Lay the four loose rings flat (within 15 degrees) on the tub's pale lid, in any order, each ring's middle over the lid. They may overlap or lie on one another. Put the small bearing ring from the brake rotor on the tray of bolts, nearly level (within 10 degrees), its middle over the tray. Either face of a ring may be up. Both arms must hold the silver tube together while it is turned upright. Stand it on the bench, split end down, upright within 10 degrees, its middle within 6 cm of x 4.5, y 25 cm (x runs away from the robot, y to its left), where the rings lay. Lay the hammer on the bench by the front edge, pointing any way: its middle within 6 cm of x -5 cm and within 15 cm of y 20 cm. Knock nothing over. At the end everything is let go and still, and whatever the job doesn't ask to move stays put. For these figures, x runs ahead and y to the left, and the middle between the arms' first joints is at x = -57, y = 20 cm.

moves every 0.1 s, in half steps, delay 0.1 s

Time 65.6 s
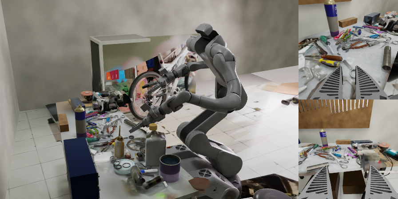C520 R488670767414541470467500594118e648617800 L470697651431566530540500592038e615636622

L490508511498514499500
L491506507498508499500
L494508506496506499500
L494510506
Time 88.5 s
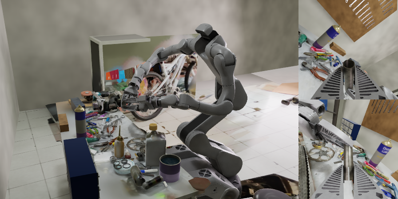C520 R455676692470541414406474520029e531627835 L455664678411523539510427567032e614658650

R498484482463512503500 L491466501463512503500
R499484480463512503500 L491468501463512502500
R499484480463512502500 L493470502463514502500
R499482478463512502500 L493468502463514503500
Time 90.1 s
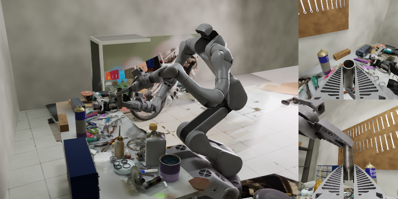C520 R450662679446467423418501557029e550661794 L449644678419548532537499593032e591629620

R504494501 L501496504
R504494501 L501496504
R504494501 L501496504
R502496501 L501498504
hold
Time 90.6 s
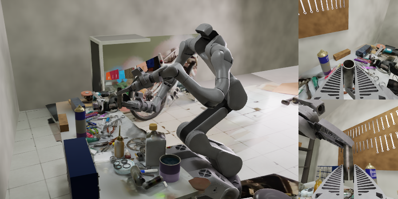C520 R450662679446466423418501557029e550661793 L449644678419548532537499593032e591628619

hold
hold
R503498499500500500526
R503500499500500500526
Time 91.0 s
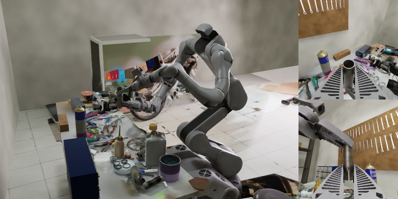C520 R450661679446465423418501557038e550661793 L449644679419548533537499593032e591628619

R499504502503500499516
R497506503
R496508501
R498506499
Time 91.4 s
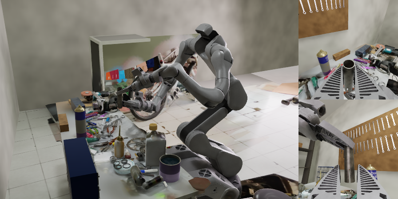C520 R451660679446466423418500557053e550661794 L449644679419548533537499593032e591628619

R498506499
R508512520502502494500
R520518539504504489500
R507522558511508483500
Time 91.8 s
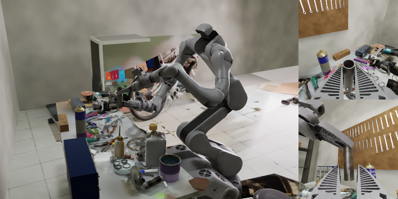C520 R451662681445468423419502558053e551660798 L449644679419548533537499593032e591628619

R487522565516508478500 Le503478486
R483518560515508482500 Le504474482
R471512551514506484500e501472566 L495500485
R453506547514508484500 L499512491500496500500
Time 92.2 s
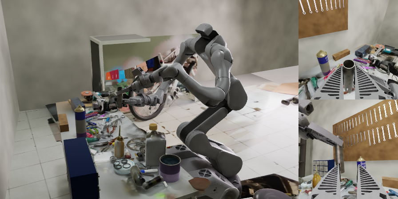C520 R448665693437482425423507563053e553656816 L449644679419548533537499593032e591626617

R450506544515508482500 L502518494
R468504529510504489500 L503514497
R466500530510504491500 L502518494500494500500
R451498540512506485500 L503526491500492500500
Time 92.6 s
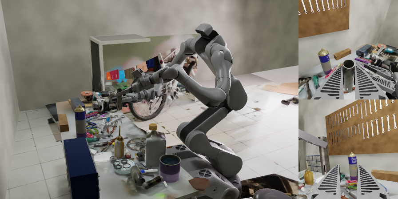C520 R439667702431496427427510568053e550649826 L449646677417548530534500594032e593627618

R443492545516508485500 L505532493500492500500e516502497
R464494527512504491500 L502522494e512496496
R464494527510504491500 L505526493500494500500
R450496537512506485500 L505534487500490500500
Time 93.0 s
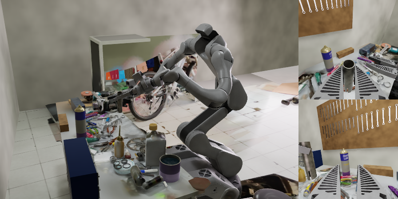C520 R430666709429508430431510572053e546643832 L449650675416548526530500595032e595628618

R441490545516508487500 L507544486500488500500
R464492529512506491500e485480512 L506532494500492500500
R465492532510504491500e488480510 L506534496501492498500
R462508541512506483500 L503538491500490500500
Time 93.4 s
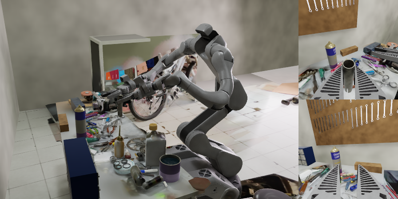C520 R420665717426519435436510576053e542637835 L450656672414547520523501597032e598632620

R454502549514508484500 L505544491502490501500
R467492533510504491500 L506532496502492501500
R470494536512504490500 L505532498501492498500
R465498549514508484500 L503534497500492500500
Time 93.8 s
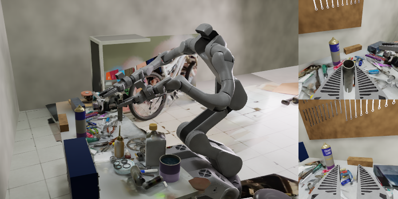C520 R413667725426532441440510580053e538632837 L450663670413547514517502599032e600635622

R457490559516510485500e477478500 L504538495500492500500
R474492535510504491500e489496496 L505528498503494499500
R484506539509504488500 L504522499
R485514554511508481500 L503522497500496500500
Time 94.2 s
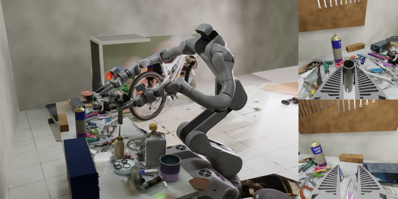C520 R406666735427544448446508583053e534627837 L450667669412546510512502599032e602638624

R472498566513510481500 L503528497
R477494568508510479500 L504526499
R482494572504512478500e484490492 L504526499e507506505
R484498573504512478500e483498488 L504526499e507506505
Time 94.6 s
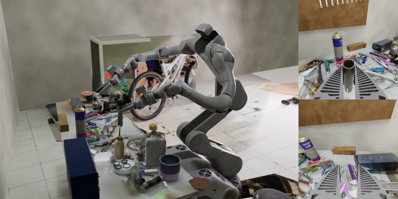C520 R402667748431557456453511588053e530623837 L450671667412546508511502599032e603639625

R506518566503510475500 L504526501
R507510569502510477500 L502524501
R502500575502510477500 L504524501
R500496547503506486500e487502489 L504518501
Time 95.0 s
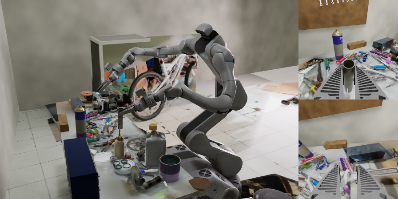C520 R403670762439569462462517591053e527621836 L450675667412546508510502599032e604640626

R504496546502506488500e491506488 L504518501
R521514554501508481500 L502520501
R522516568501510479500 L504524501
R508500548502506488500 L504518501
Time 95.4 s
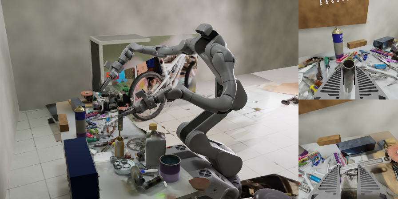C520 R406672776446577466471520593053e524619835 L450678667412546508510502599032e604641626

R508498548502506488500 L504518501
R517506559501508481500 L502520501
R519510571501508479500 L504524501
R511502545500506487500 L504518501
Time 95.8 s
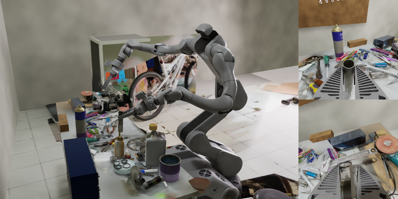C520 R408673786453583470477522595053e522616835 L450680667412546508511502599032e605641626

R513510539500506487500 L504516501
R521526552502508484500 L504518501
R525530560501508481500 L503520503
R517518536500504487500 L503514503
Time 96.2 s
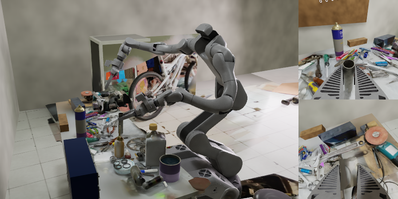C520 R411677797460588473485523596053e521614834 L451683666412546508511502599032e605641627

R514520526498502495494 L501508503
R516532525497502497494e525490526 L501506503
R517536536497504497500e526490529 L503504503
R511524529 L503504503
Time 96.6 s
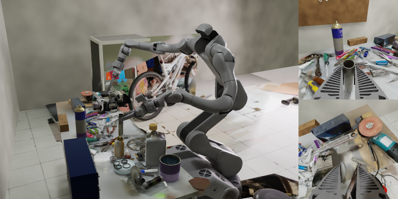C520 R415683803464589472488525596047e522613836 L451684666412546508510502599032e605642627

R508522524500504500500 L503504503
R503510514 L502502501
R504508506
R502508505498500499500
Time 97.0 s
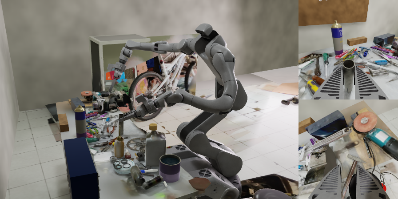C520 R417687807465589473490526596047e525612839 L451685667412546509511502599032e605641626

R503510503
R504512506
R507514505498502499500
R504512506
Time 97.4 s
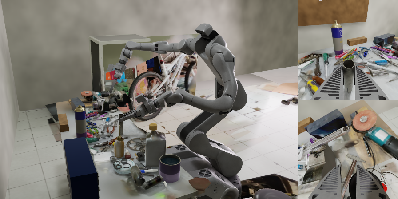C520 R418689808465589472491527596047e526612839 L451685667412546509511502599032e605641626

R503510503
R500504500
hold
R498496499
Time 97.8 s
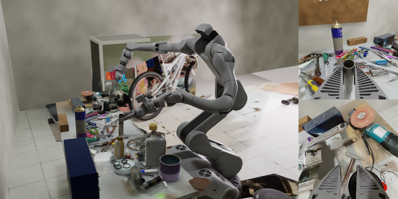C520 R419691809465589471492527596047e527613840 L451685667412546509511502599032e605641626

R496496499
R497496497e496506494
R497496497e494506494
R509510499
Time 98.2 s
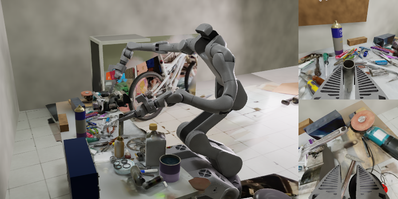C520 R418690809463588471491528596047e527613840 L451685667412546509511502599032e605641626

R505506504
hold
hold
hold
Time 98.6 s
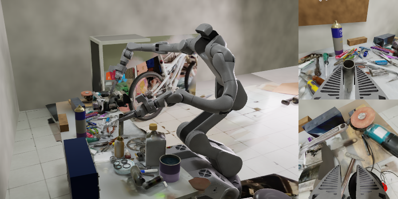C520 R419691809465589471491527596047e527613840 L451685667412546509511502599032e605641626

hold
hold
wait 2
R504508499501508498495 L500504500
R507514498499516497495 L500508500
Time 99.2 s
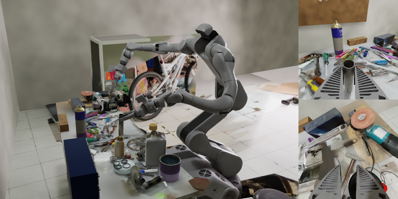C520 R419691809465589472494527596045e528614841 L451685667412546509511502599032e605641626

R511524493499526497493 L500508500
R514532497501536496495 L500508500
R515540499501536496493e537542505 L500506500
R513540500501536496495e530554494 L502506501
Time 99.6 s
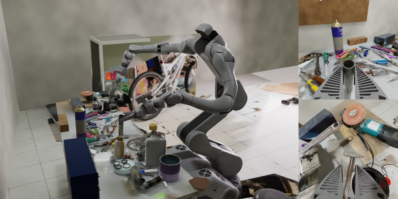C520 R420693809460589479512528595037e533616843 L451686667412546508510502599032e605641626

R522554487498526493500 L501504503
R511540487497516497500 L501504503
R496528488496508501500 L502502501500498500529
R491532488 L502502501500498500529
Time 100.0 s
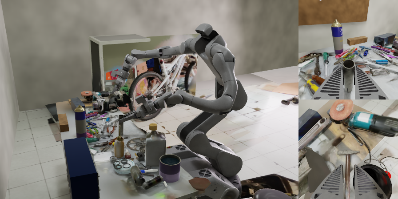C520 R422701808460591486528527592033e536623841 L451686667412546508510502599037e605641626

R492522493 L501502503500500500518
R492502493
R495498496 L515494499
R497500497 L531486496
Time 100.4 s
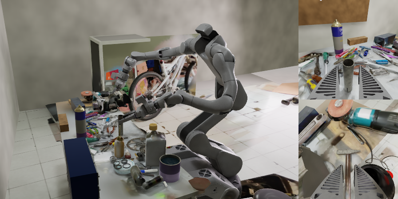C520 R422705807460590485529528592033e536625840 L451686667412546508510502599059e606641626

R497500497 L551480495
R497500497 L565480498
L571482498
L571484498
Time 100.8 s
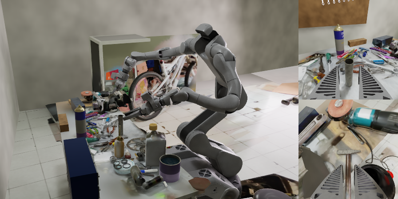C520 R421705807460590485529528592033e536625840 L460679665411545508510502600059e614638624

L557492502
L548496503
L543492499
L539492499e535492502
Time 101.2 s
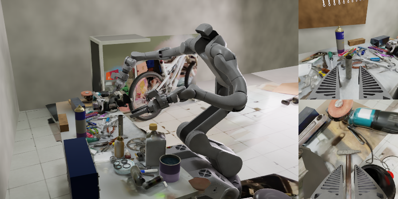C520 R421705807460590485529528592033e536625840 L471675665411546508510502599059e624634622

L532494501e530496505
L528502506
L518504504
L515502501
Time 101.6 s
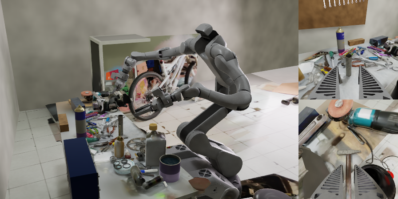C520 R421705807460590485529528592033e536625840 L476673665411546508510502599059e629632622

L513498500
L515498501
L513498500
L513498500
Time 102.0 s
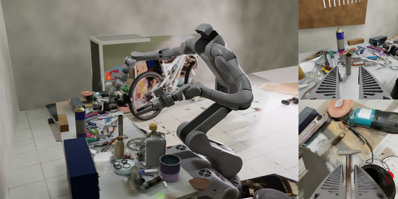C520 R421705807460590485529528592033e536625840 L478673665412546508510502599059e631631622

L513498500
L511500500
L506500500
hold
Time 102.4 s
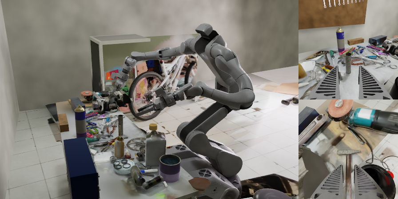C520 R421705807460590485529528592033e536625840 L480672664412546508510502599059e633630622

hold
hold
R498504499
R496508499
R496510501
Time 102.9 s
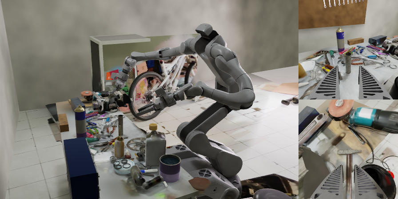C520 R421705807460590485528528592033e536625840 L480672665412546508510502599059e633629621

R496510501
R496510501
R496510501
R496510501
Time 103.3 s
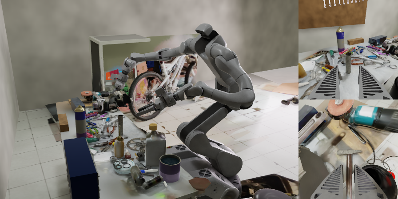C520 R420707806459590485529528592033e535627838 L480672665412546508510502599059e633629621

R496512501
R496510501
R498510499
R498512499
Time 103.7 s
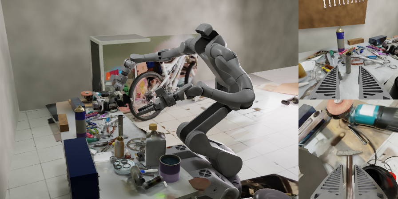C520 R419709806459590485529528591033e534628837 L480672665412546508510502599059e633629621

R497512501
R497510501
R500508500
R502508501
